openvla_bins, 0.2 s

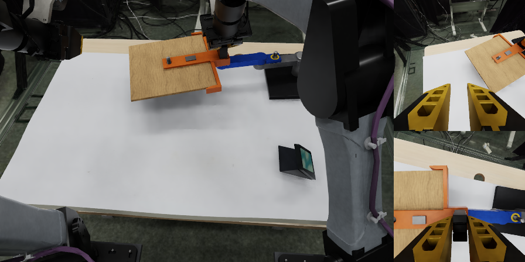R 60 -211 671, -1 16 99, 98 -17 4, 20. L -258 -179 562, 23 -19 95, 96 21 -19, 23. Camera 556, -3 -58 -81

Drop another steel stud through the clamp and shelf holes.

128 130 127 128 125 123 15 128 128 128 128 128 129 66
